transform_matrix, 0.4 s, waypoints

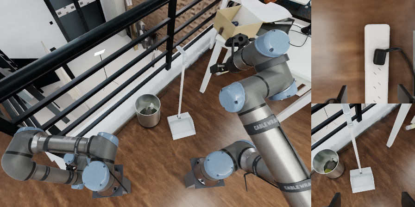R 371 -332 973, 48 3 -87, 2 -100 -2, 87. L 187 591 109, 1 -1 -100, 78 63 0, 75. Camera -123 11 1529, 53 -3 -85, -8 -100 -1
right matrix: 0.875 0.016 0.484 0.371 0.004 -1.000 0.027 -0.332 0.484 -0.021 -0.875 0.973; gripper: 0.087
left matrix: -0.630 0.776 0.011 0.187 0.776 0.631 -0.015 0.591 -0.018 -0.001 -1.000 0.109; gripper: 0.075

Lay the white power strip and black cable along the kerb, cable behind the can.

left matrix: -0.619 0.785 0.004 0.170 0.785 0.619 -0.011 0.577 -0.011 -0.004 -1.000 0.167; gripper: 0.074
